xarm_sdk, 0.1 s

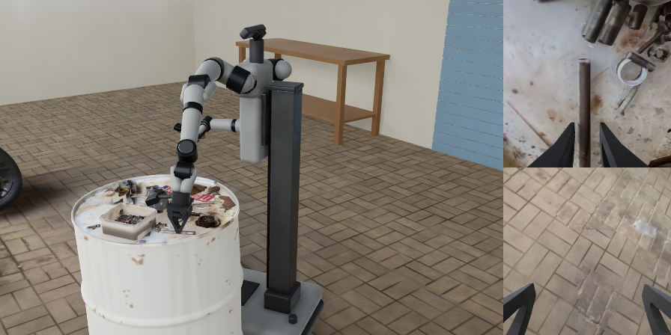R 579 -295 -87, 71 -17 -68, -1 -97 24, 89. L -6 702 18, 9 2 -100, 29 -96 1, 20. Base. Camera -846 2034 794, 38 -86 -34, -91 -40 0
right.set_servo_cartesian([578.7, -295.0, -86.7, 160.7, -44.1, 13.3])
right.set_gripper_position(841)
left.set_servo_cartesian([-5.7, 702.3, 17.7, 179.7, -5.5, 17.0])
left.set_gripper_position(186)
base.move(0.0, 0.0, 0.0)

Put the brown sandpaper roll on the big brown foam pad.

right.set_gripper_position(840)
left.set_servo_cartesian([-5.7, 702.4, 13.2, 179.8, -5.6, 17.0])
left.set_gripper_position(184)
base.move(-0.1, -0.1, 0.0)
